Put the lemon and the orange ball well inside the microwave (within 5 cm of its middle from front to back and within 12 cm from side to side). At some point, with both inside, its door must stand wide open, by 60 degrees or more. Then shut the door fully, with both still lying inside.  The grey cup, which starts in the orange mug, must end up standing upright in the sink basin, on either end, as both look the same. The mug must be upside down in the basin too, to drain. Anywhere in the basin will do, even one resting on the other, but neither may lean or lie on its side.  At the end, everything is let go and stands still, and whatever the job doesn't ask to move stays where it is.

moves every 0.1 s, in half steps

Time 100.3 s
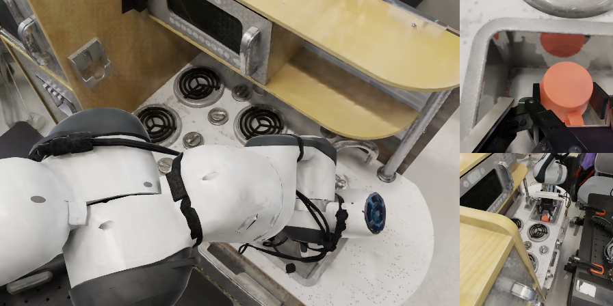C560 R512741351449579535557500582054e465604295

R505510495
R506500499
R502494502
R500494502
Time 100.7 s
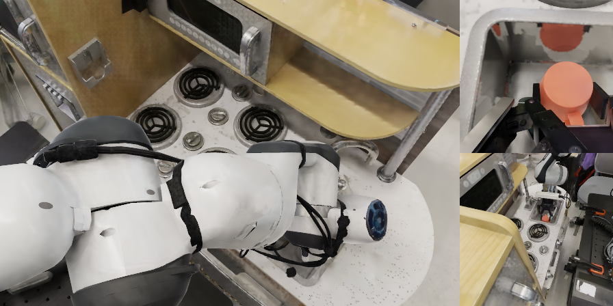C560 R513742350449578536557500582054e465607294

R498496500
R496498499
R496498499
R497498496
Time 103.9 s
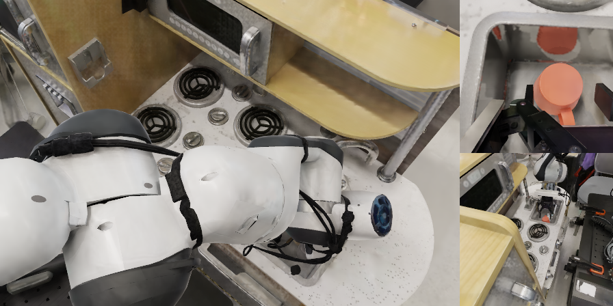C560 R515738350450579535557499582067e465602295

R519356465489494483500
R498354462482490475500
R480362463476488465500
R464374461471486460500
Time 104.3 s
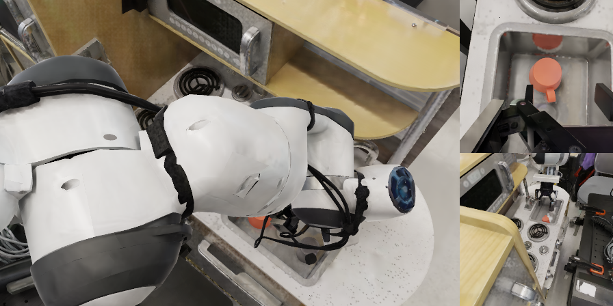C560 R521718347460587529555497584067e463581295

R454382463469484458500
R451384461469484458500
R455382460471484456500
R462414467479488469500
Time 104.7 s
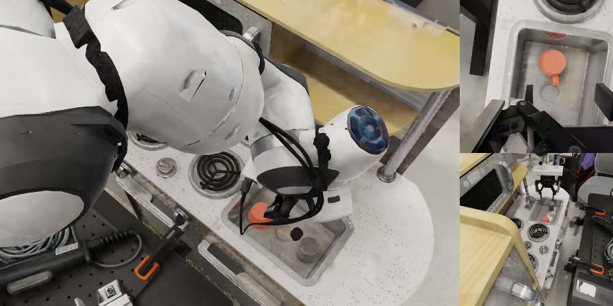C560 R518702343477596515549498587067e454559300

R468444475487492480500
R477476481493496491500
R490496485495496495500
R496504490497496494500
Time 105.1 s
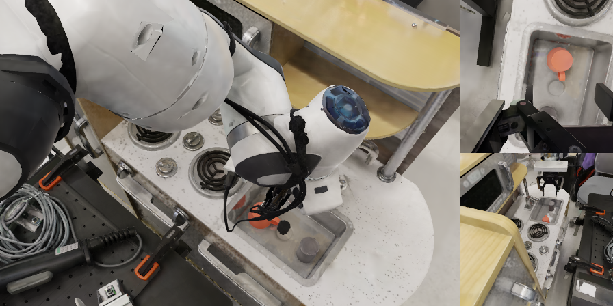C560 R515697340481598511548499588067e448551300

R500504498497496494500
hold
R499498506
R501496506
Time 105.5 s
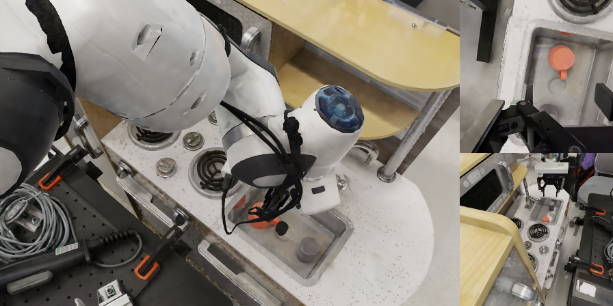C560 R515697340483598510546499589067e448551301

R500496502
hold
hold
hold
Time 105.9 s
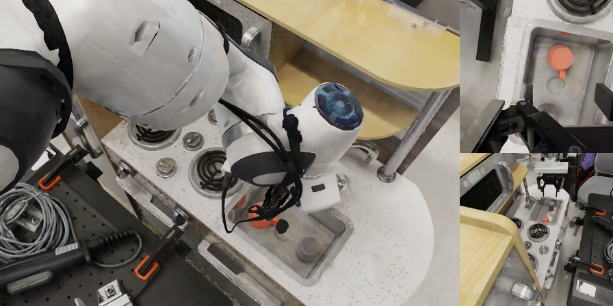C560 R515697341483598510546499589067e447551301

hold
hold
hold
hold
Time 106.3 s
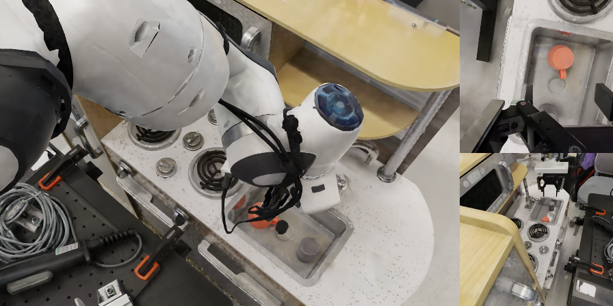C560 R515697340483598510546499589067e447551301

hold
hold
hold
hold
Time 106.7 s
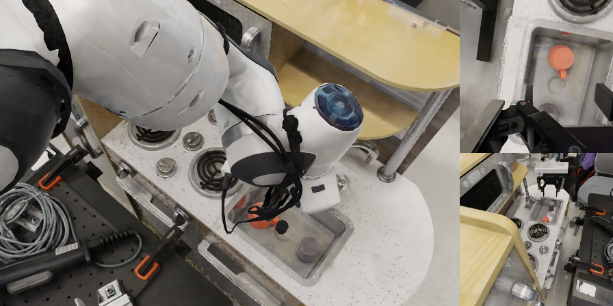C560 R515697340483598510546499589067e447551301

hold
hold
hold
hold
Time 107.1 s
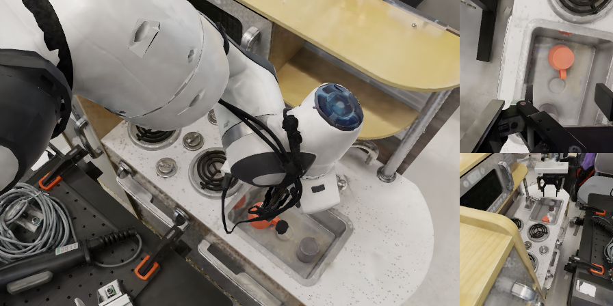C560 R515697340483598510546499589067e447551301

done
